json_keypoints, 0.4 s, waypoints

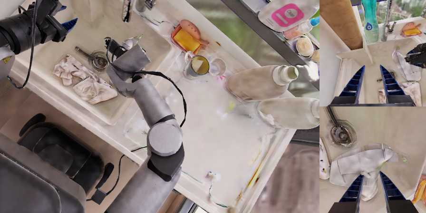R 502 -16 -43, 35 6 -93, 94 -3 35, 44. L 440 230 110, 82 -9 -56, -14 -99 -4, 46. Camera 245 -72 848, 18 -16 -97, 58 -78 24
{"right": {"points": [459.4, -23.7, 68.9, 472.0, -15.0, -54.3, 531.5, -17.0, -31.9]}, "left": {"points": [341.6, 241.8, 177.0, 435.7, 198.0, 108.4, 445.1, 262.8, 111.2]}}

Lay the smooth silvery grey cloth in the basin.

{"right": {"points": [471.7, -24.2, 20.8, 508.0, -17.3, -93.8, 526.5, -17.9, -86.3]}, "left": {"points": [341.8, 241.8, 177.1, 435.9, 197.9, 108.5, 445.2, 262.8, 111.2]}}
